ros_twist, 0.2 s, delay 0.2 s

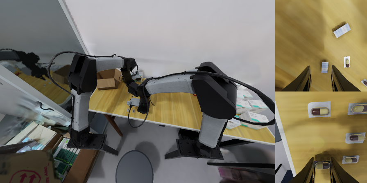R 197 -13 21, 0 3 -100, 99 -16 0, 25. L 391 96 51, 7 -10 -99, -81 -58 0, 33. Camera -83 -11 553, 65 7 -76, 7 -100 -4

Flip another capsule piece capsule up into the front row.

right_twist: {linear: {x: 0.000, y: 0.003, z: 0.000}, angular: {x: -0.01, y: -0.02, z: -0.01}}
right_gripper: {position: 0.020}
left_twist: {linear: {x: 0.002, y: -0.005, z: 0.008}, angular: {x: -0.03, y: 0.01, z: 0.02}}
left_gripper: {position: 0.034}
